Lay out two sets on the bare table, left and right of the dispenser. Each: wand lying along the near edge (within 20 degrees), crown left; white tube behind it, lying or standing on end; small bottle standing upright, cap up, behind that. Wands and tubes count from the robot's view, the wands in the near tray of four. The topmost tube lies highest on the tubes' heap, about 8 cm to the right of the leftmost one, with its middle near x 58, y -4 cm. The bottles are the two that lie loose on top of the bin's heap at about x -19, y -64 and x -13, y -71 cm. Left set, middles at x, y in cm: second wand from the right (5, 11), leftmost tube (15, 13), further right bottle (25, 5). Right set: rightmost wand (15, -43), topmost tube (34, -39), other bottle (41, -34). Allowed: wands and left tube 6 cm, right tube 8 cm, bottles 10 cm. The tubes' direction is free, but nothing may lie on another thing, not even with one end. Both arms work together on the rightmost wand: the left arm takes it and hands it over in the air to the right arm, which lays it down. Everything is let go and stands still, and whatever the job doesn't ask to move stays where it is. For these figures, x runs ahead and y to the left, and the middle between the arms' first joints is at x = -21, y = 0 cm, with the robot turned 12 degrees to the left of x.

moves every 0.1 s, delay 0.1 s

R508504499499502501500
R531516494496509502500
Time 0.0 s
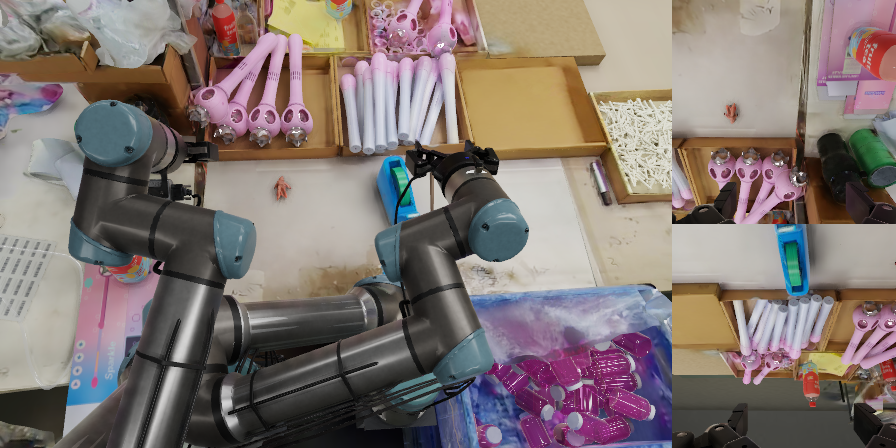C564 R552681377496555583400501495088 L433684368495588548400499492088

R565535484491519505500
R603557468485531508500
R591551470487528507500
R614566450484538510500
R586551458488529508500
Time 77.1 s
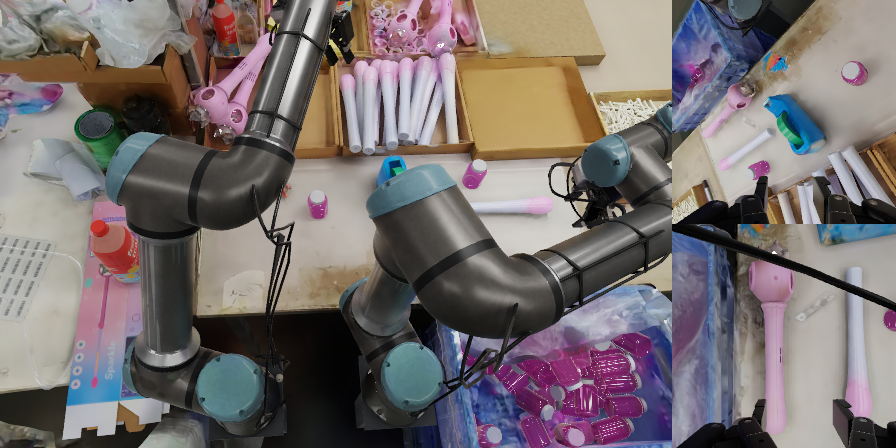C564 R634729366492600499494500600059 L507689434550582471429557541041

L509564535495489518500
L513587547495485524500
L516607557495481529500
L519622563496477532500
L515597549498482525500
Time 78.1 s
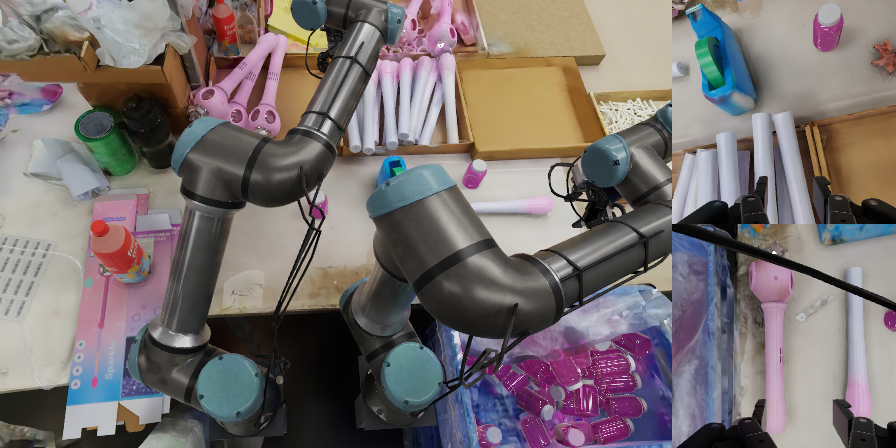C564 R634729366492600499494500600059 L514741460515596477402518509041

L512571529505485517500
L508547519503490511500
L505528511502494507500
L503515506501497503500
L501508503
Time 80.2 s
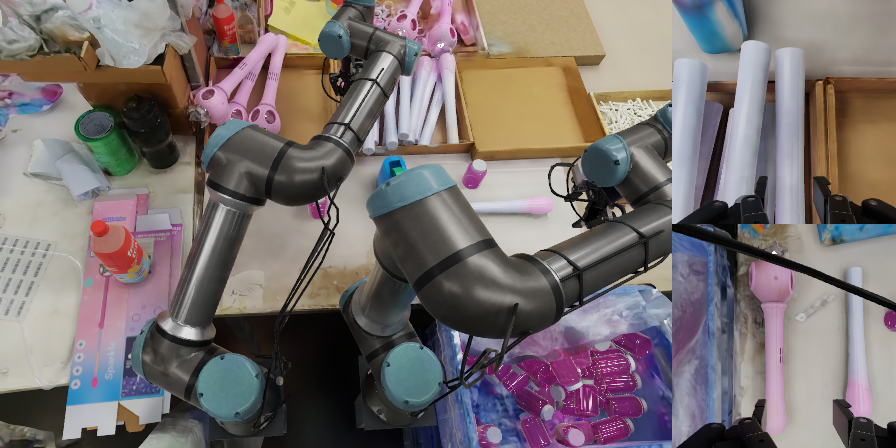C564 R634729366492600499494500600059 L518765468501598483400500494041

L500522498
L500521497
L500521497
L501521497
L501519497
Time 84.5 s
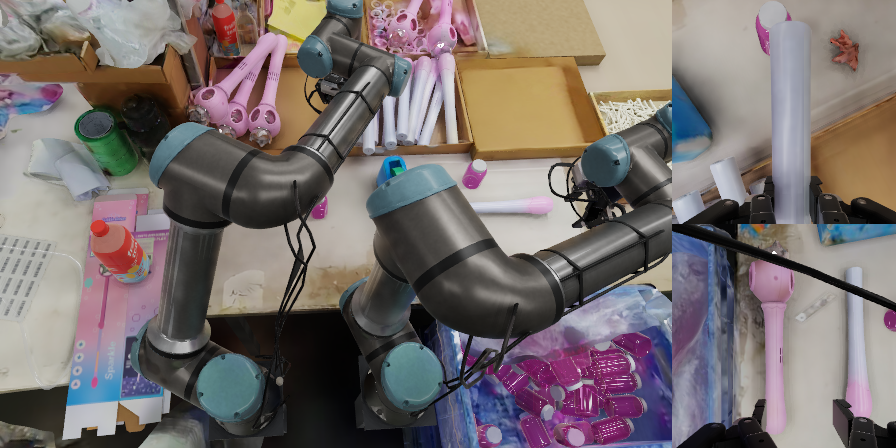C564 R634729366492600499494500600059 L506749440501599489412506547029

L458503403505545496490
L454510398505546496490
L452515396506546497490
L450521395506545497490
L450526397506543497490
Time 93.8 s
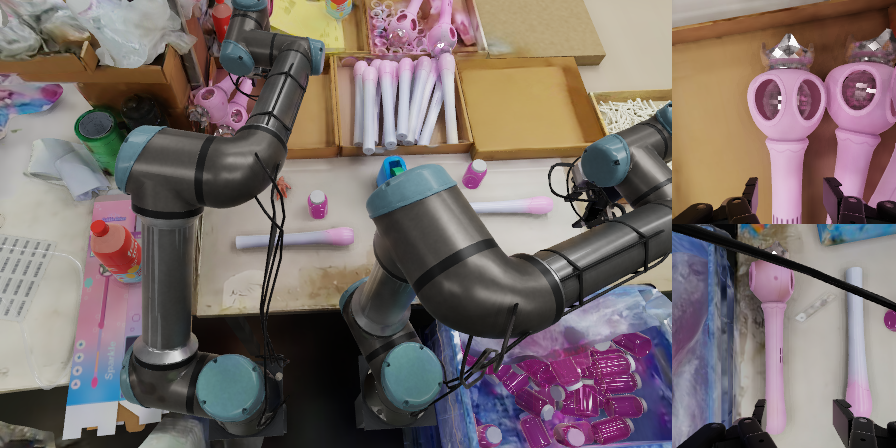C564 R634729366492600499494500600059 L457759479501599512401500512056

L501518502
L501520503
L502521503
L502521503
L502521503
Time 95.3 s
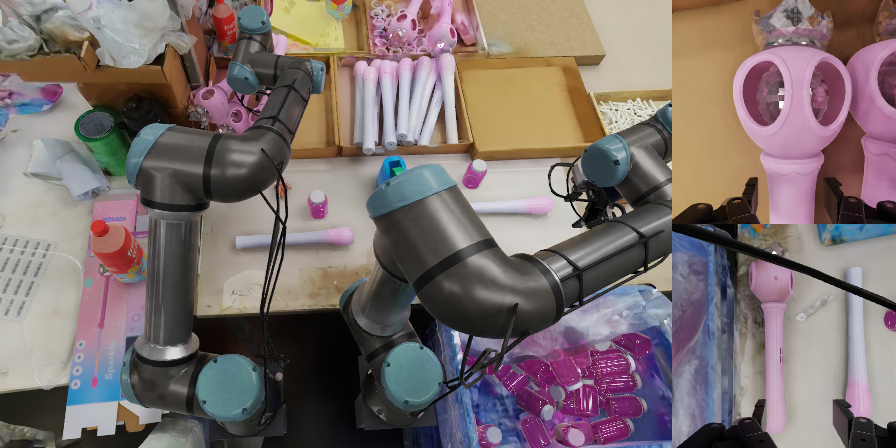C564 R634729366492600499494500600059 L457776481501599512401500512056

L501504500500500500460
L501501500500500500460
L501499500500500500460
hold
L500498500500500500460
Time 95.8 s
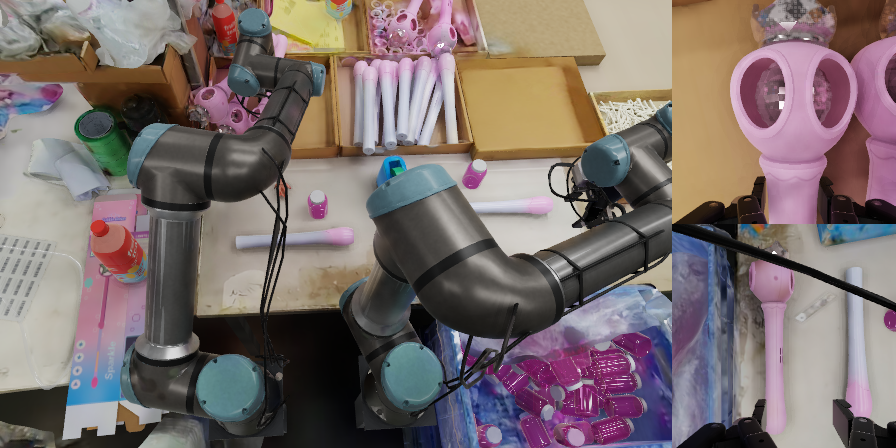C564 R634729366492600499494500600059 L457778481501599512401500512043

L501497500500500500460
L509489497500500500460
L518480495500500500460
L532466491
L543453487
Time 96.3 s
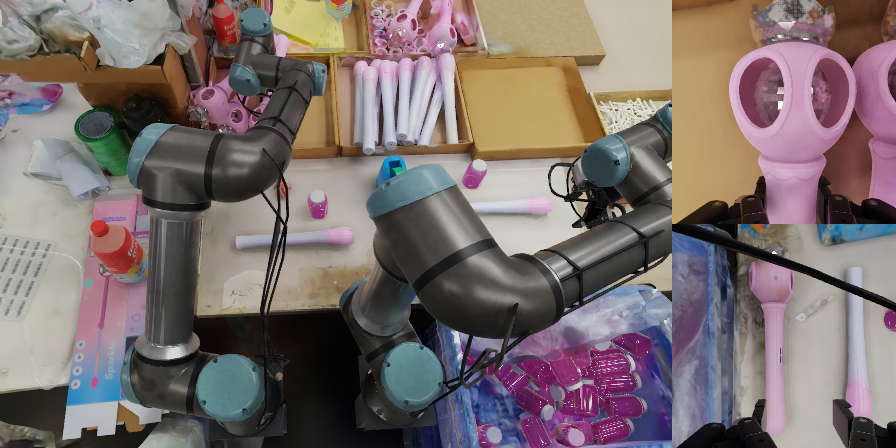C564 R634729366492600499494500600059 L459776480501599511401500512041

L549443480500502500490
L551437475500504500490
L545432466500508501490
L539429460499511501490
L527445467499509501490
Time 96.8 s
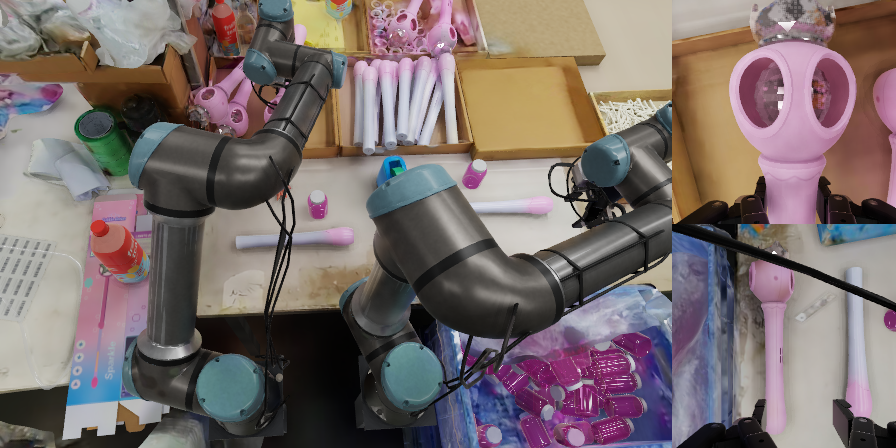C564 R634729366492600499494500600059 L472760474501599511401499515041

L523444463499511501490
L520443460499513501490
L520438455499515502490
L521433451499516502490
L519438454499515502490
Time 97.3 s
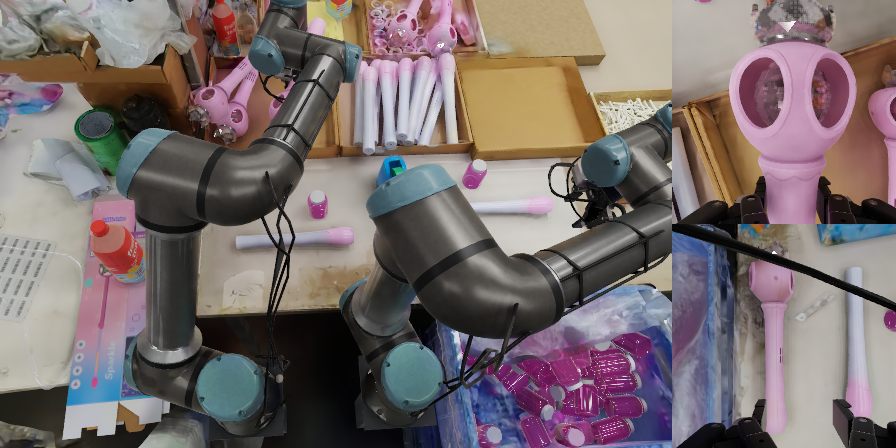C564 R634729366492600499494500600059 L480743462501600509404498527041

L517444459499514502490
L512459470499510501490
L507473481500506501490
L504484489500503500490
L502491494
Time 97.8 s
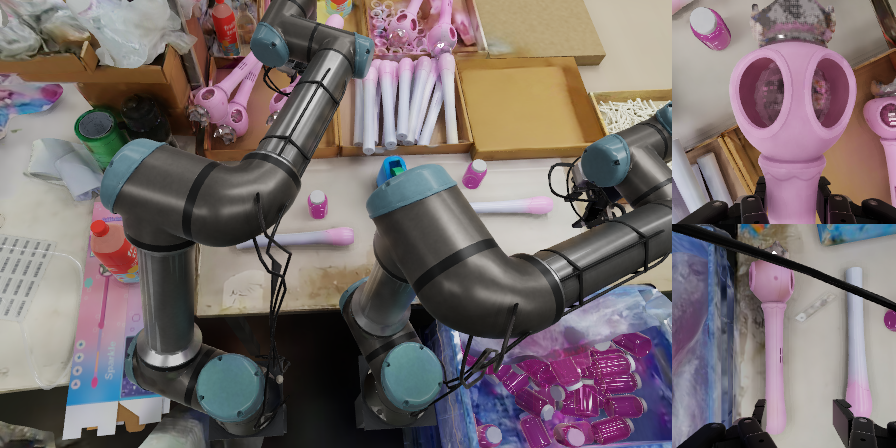C564 R634729366492600499494500600059 L484729452500600508408497539041

L501495497
L501496499
L501497499
hold
hold
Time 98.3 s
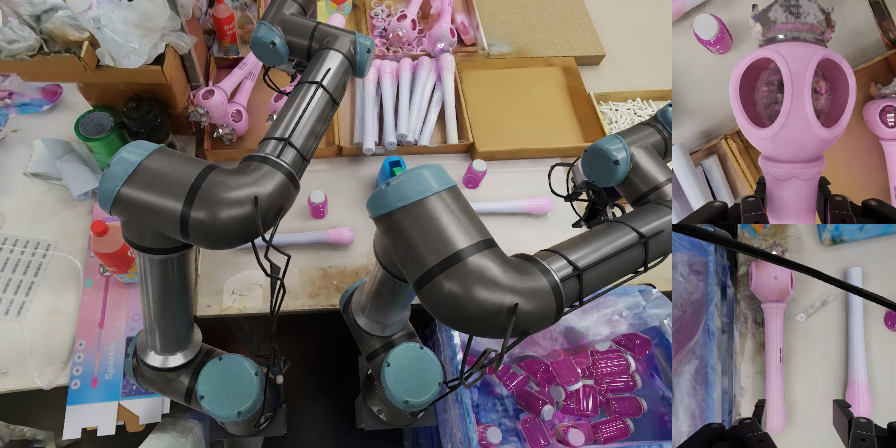C564 R634729366492600499494500600059 L484727451500600508408497539041

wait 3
L501501498500501500490
L503503491500504501490
L506505479499507501490
L509507465499512502490
L511510449498516502490
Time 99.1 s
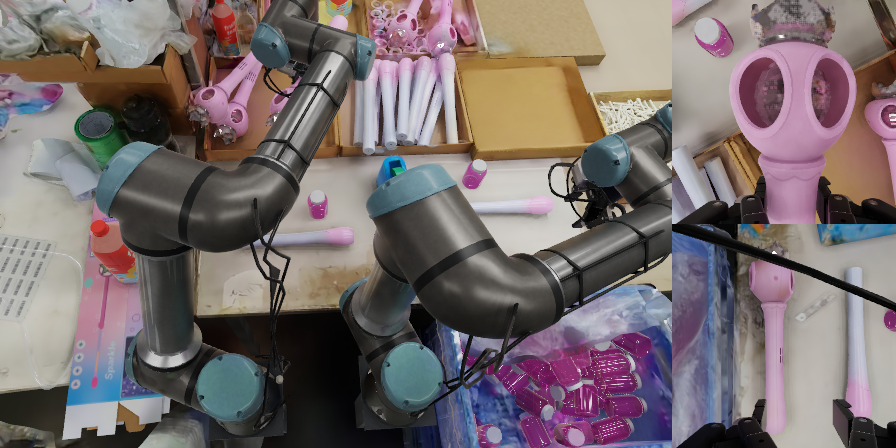C564 R634729366492600499494500600059 L485727448501600508409497542041

L512514433498521503490
L511519419497525503490
L509525406497529504490
L505531395497532504490
L500538386497534504490
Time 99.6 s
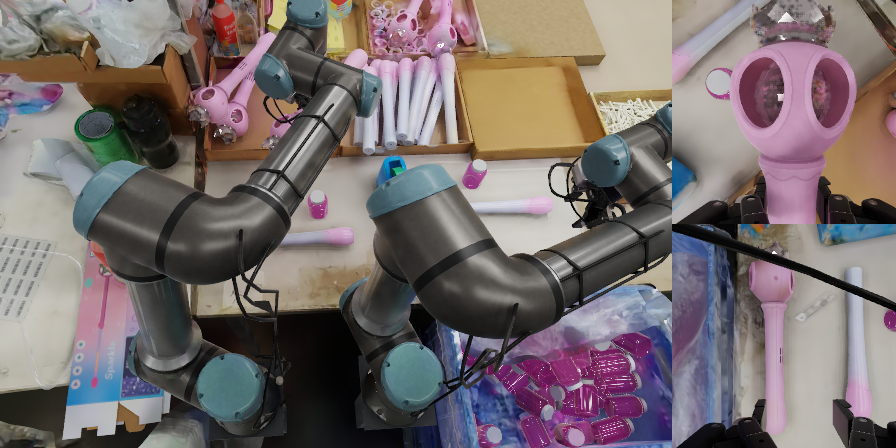C564 R634729366492600499494500600059 L489732428499600506421496561041

L493544380496535504490
L486549377496536504490
L486540406497528504490
L481543407497528504490
L476546408497528504490
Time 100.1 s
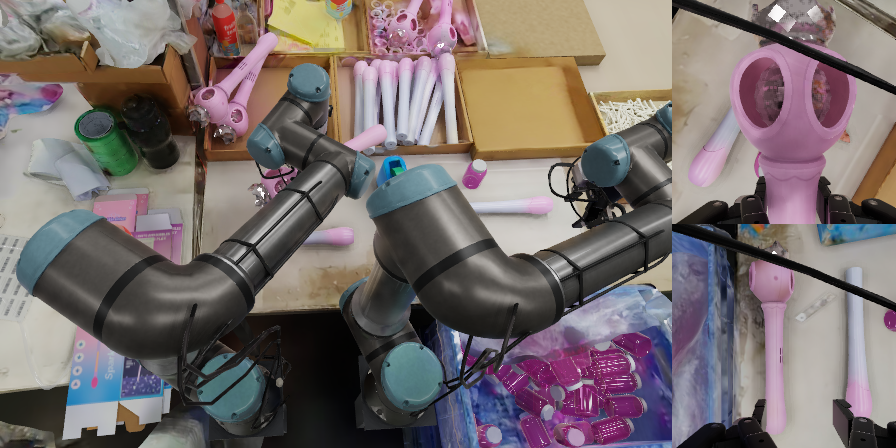C564 R634729366492600499494500600059 L488743394497600503447496585041

L471552403497529503490
L466556402496530503490
L463557406496529503490
L463555415497527503490
L465549428497523503490
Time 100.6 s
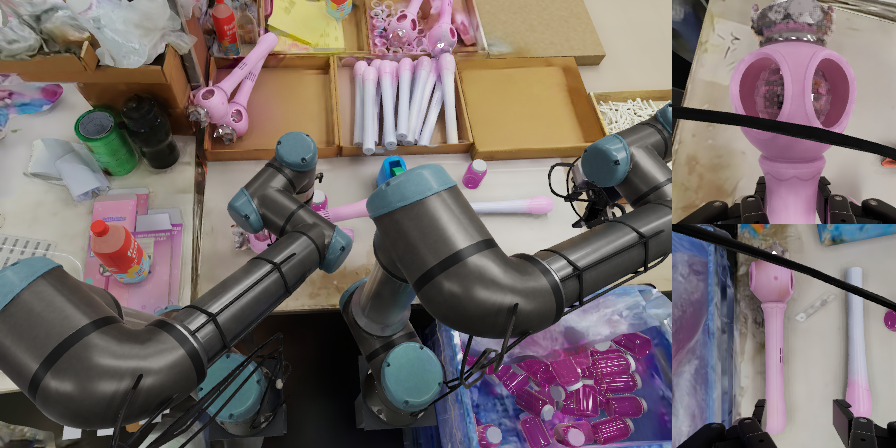C564 R634729366492600499494500600059 L480758366494600500474498597041

L470541442498519502490
L477531458498514502490
L485521474499509501490
L491512485499505501490
L495507493
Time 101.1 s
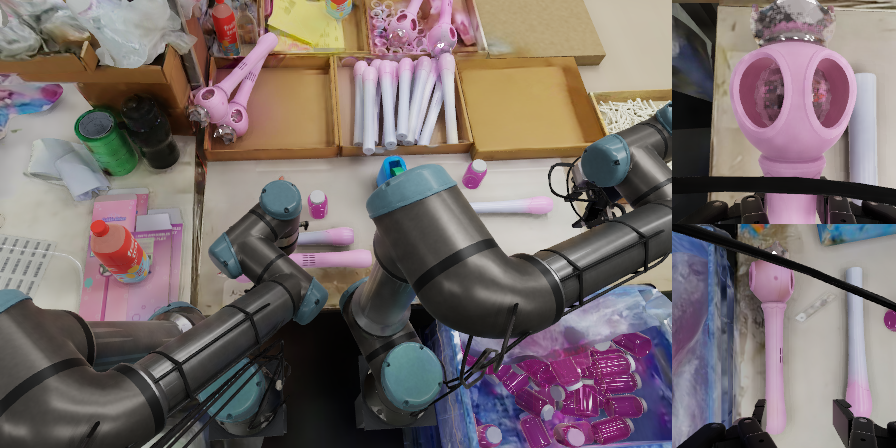C564 R634729366492600499494500600059 L472769349492600500492500600041

L498503496
L499502498
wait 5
L500505501
L500510501
L500515501
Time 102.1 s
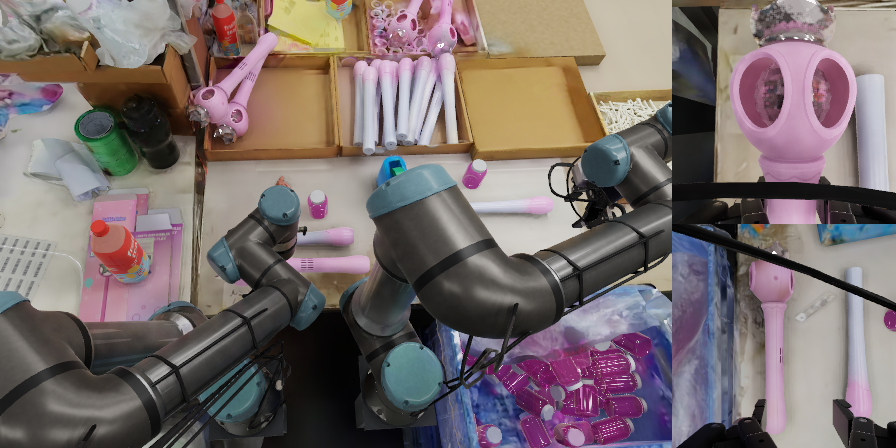C564 R634729366492600499494500600059 L471771348491600499494500600041

L500518500
L499520500
L499521500
L499520500
L500519500
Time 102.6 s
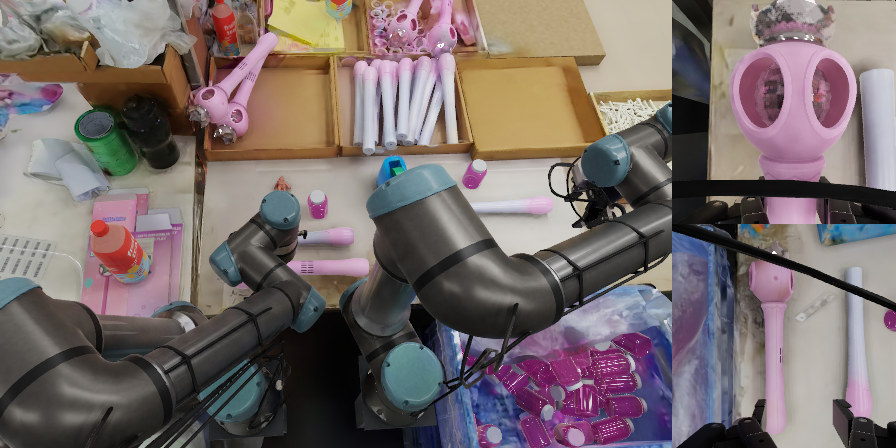C564 R634729366492600499494500600059 L471776348491600499494500600041

L500514500
L500510500
L500506500500500500522
L500504500500500500522
L500502500500500500522
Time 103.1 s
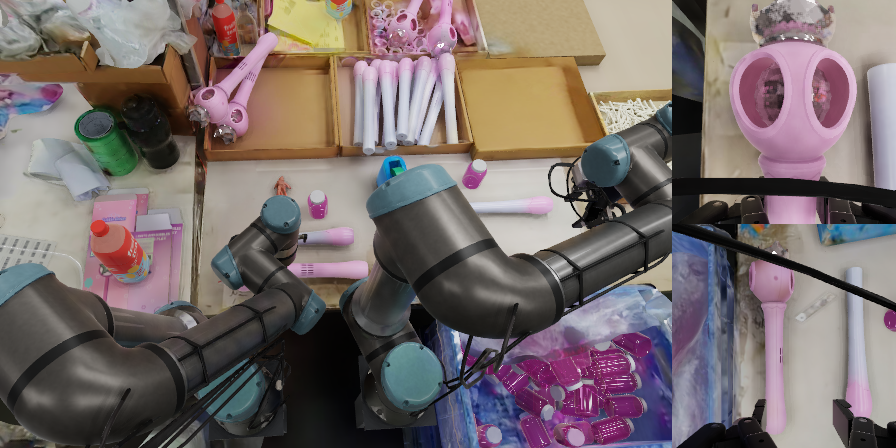C564 R634729366492600499494500600059 L471780348491600499494500600041

L500502500500500500522
L500488500500500500521
L500474500
L501452504
L502434510
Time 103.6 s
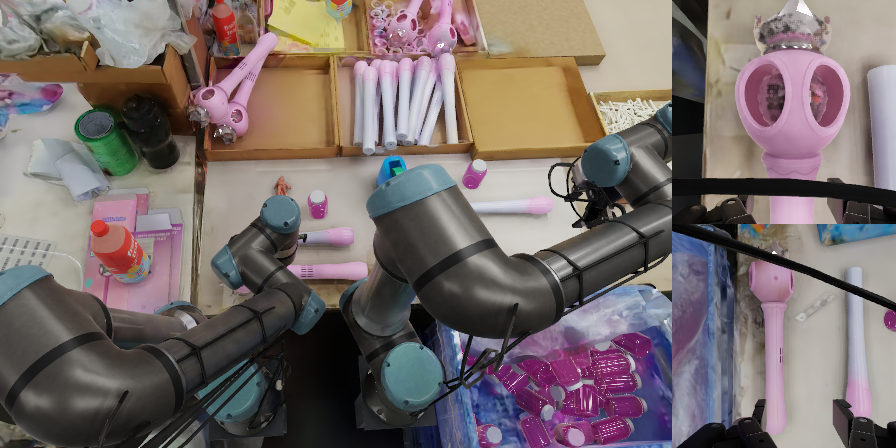C564 R634729366492600499494500600059 L471779348491600499494500600062

L504425522
L505420534
L506421546
L505440539
L505443544
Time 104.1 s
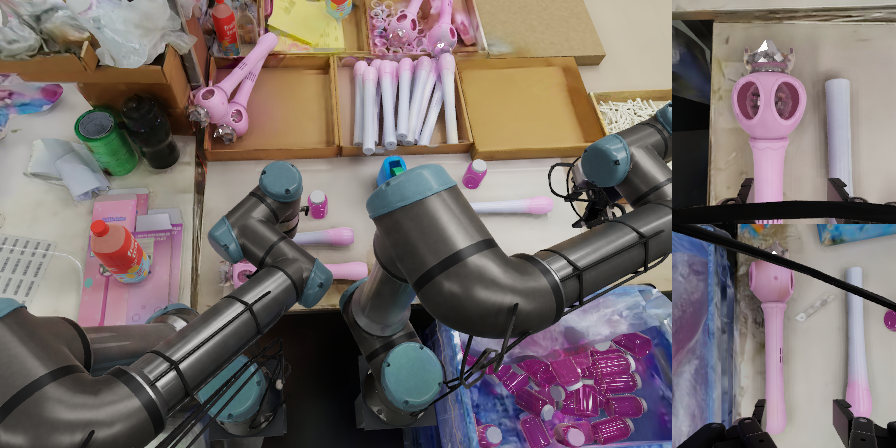C564 R634729366492600499494500600059 L472758355491600499494500600062

L506443548
L507439555
L508435560
L509433563
L506448548
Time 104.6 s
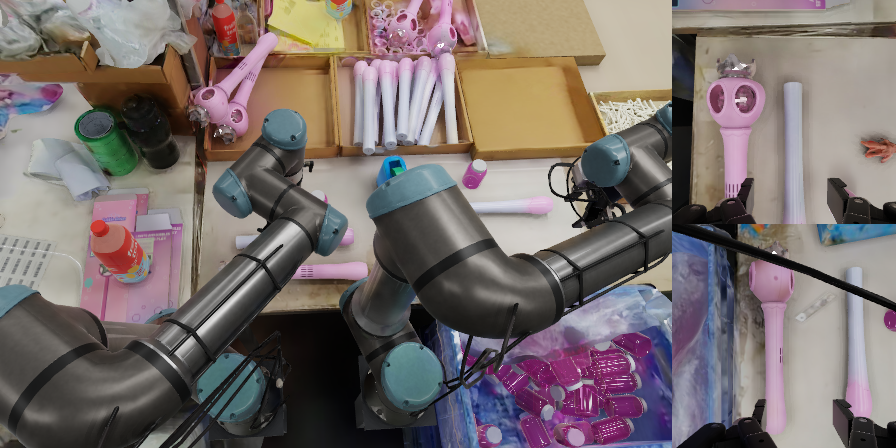C564 R634729366492600499494500600059 L474740370491600499494500600062

L505454542
L505460537
L503470527
L502479519
L501488511
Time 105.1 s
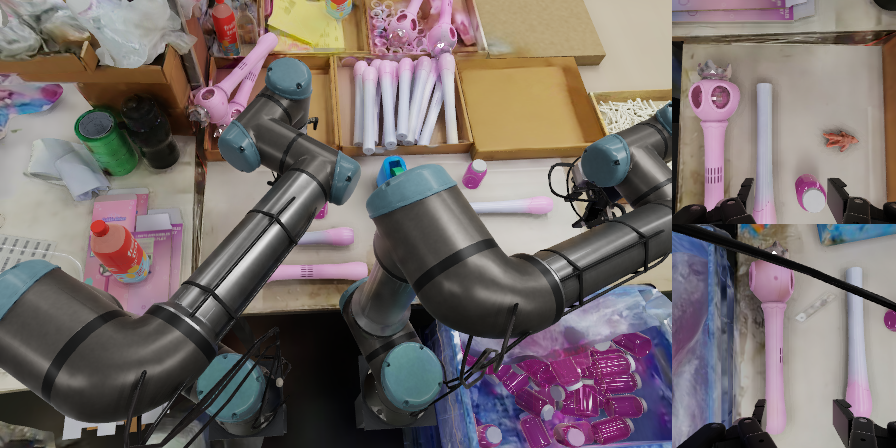C564 R634729366492600499494500600059 L476727383491600499494500600062

L500493505
L500496502
L500498501
hold
hold
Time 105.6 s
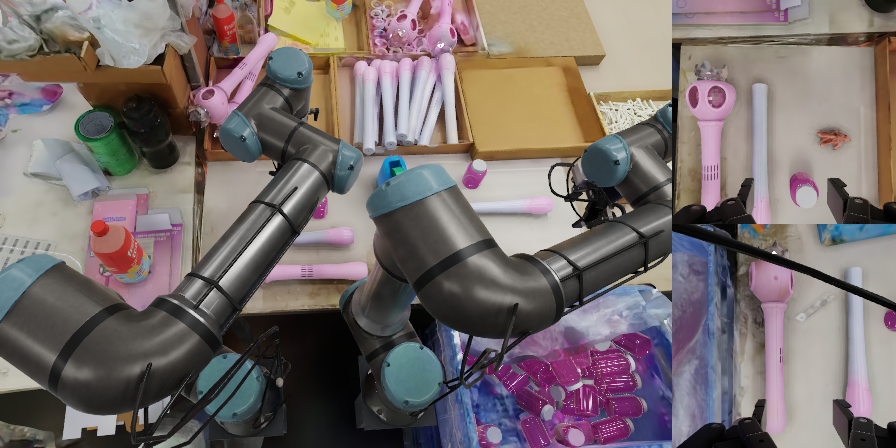C564 R634729366492600499494500600059 L476724385491600499494500600062

hold
hold
hold
hold
hold
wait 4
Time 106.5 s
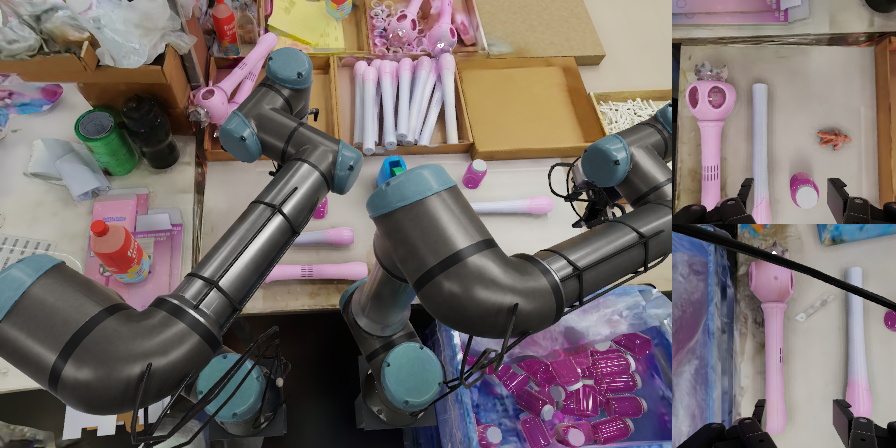C564 R634729366492600499494500600059 L476725385491600499494500600062

hold
hold
hold
hold
hold
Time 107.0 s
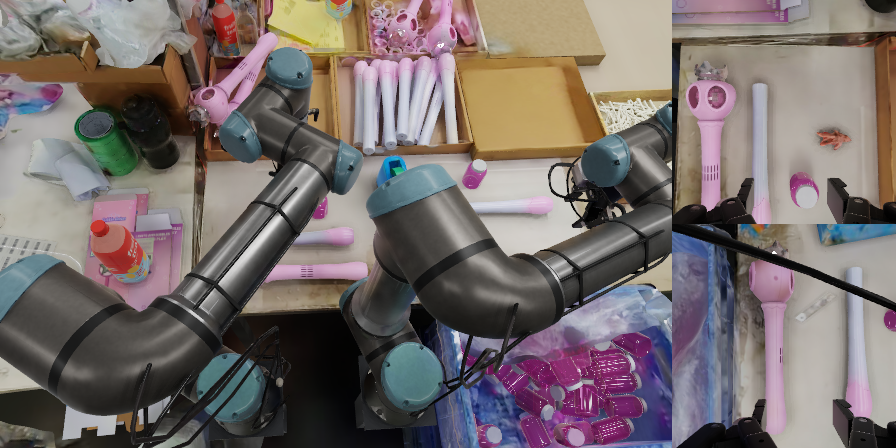C564 R634729366492600499494500600059 L476725385491600499494500600062

done
